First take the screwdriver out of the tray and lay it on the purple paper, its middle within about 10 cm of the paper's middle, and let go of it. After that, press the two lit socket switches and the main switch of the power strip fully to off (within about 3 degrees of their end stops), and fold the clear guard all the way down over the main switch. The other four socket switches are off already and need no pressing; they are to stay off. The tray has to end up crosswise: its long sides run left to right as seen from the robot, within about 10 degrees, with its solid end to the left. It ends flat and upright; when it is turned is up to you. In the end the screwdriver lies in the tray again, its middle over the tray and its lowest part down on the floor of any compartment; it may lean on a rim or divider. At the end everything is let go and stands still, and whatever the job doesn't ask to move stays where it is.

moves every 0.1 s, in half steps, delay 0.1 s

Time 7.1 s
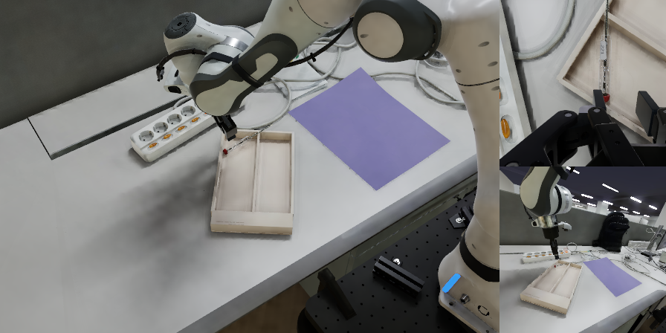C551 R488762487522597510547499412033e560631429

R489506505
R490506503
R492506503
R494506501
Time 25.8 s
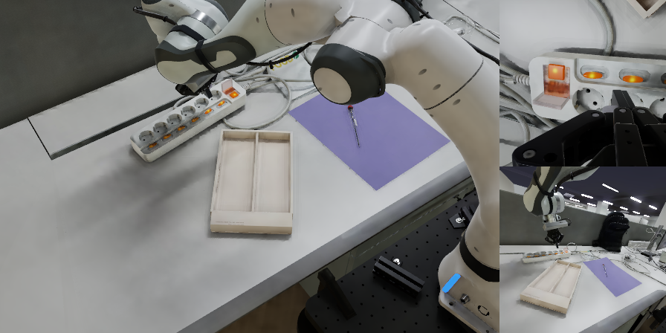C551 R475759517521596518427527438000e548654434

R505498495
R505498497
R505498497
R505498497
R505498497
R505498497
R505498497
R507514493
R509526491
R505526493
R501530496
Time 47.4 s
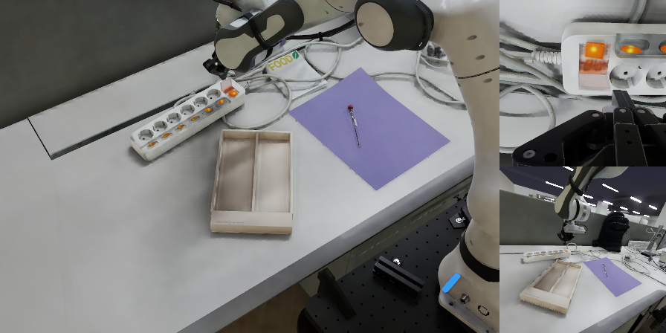C551 R483755529480595523424499435000e565636440

R495502507
R495502507
R495502507
R495502507
R495502507
R495502507
R495502507
R495504505
R497506504
R497506504
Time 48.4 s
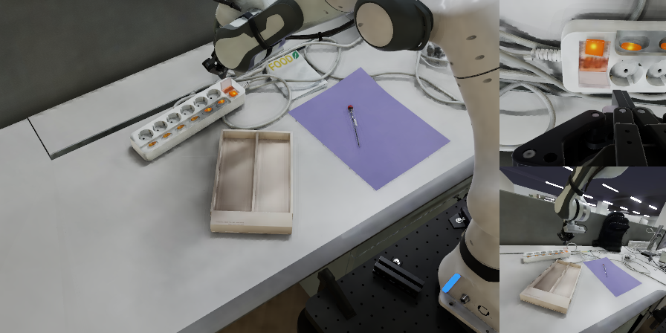C551 R482755530480595523424499435000e565636440

hold
hold
hold
hold
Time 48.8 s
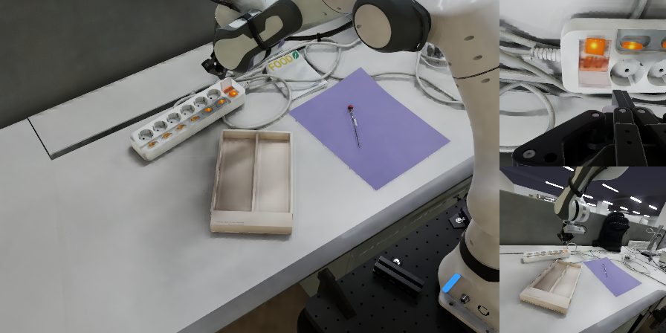C551 R482756530480595523424499435000e565637441

R502498498
R503498496
R503498496
R503498496
R503498496
R498500518
R491500537
R485508552
R481518562
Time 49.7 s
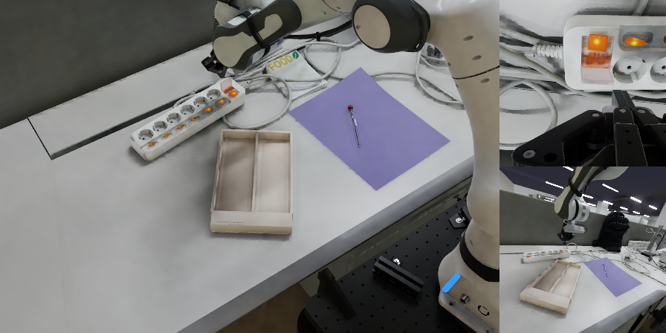C551 R482755532480595523424500436000e564638441

R485536550
R489550537
R495556522
R500552512
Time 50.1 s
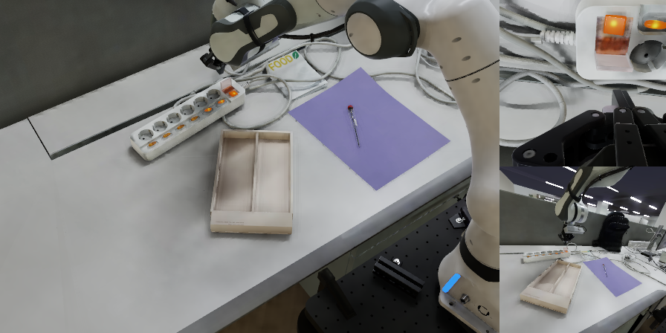C551 R481759538481596523423500436000e563644444

R506534501
R511518493
R516506486
R523502479
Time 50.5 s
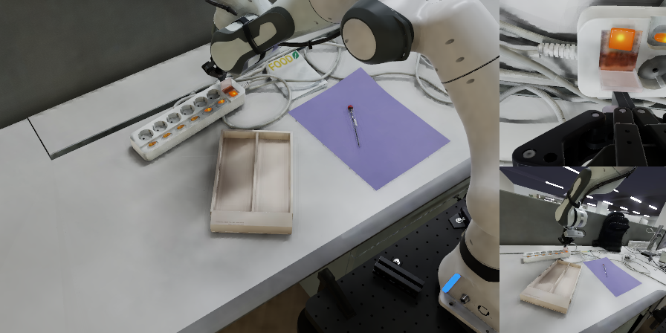C551 R481765538481596522423500436000e562647446

R528504474
R530502470
R528496474
R523494477
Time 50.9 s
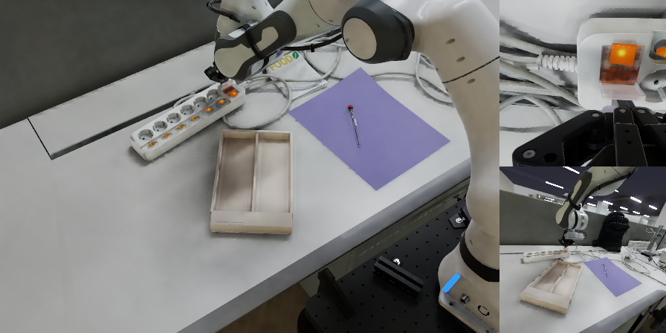C551 R483767536480595523423500436000e562647446

R521496479
R521498481
R521502481
R521504483
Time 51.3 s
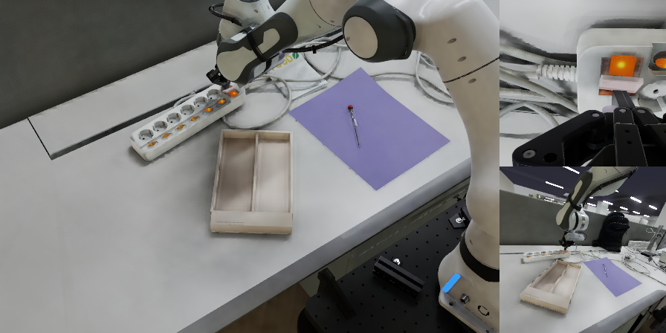C551 R484768535480595523423500436000e563646445

R519502482
R518500484
R518500484
R518500484
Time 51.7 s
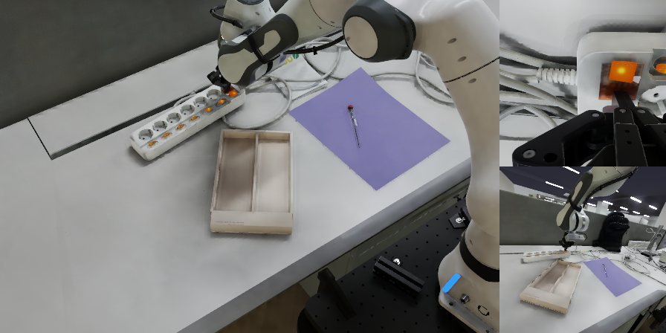C551 R484769534480595523423499436000e563646445

R518500484
R518500484
R516500486
R510500487
